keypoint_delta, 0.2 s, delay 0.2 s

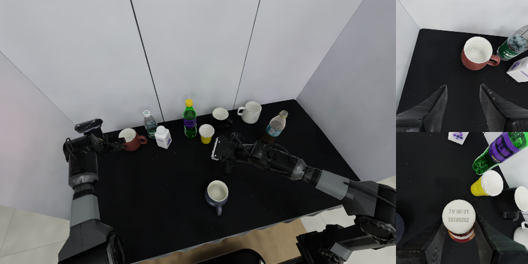R 93 599 319, -39 79 47, 27 -39 88, 37. L -333 565 322, -18 85 50, 93 -2 37, 45. Camera 758, 0 82 57, 100 0 0

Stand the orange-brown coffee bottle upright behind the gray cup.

R484492496469462525458501459 L489517542500499504491497500
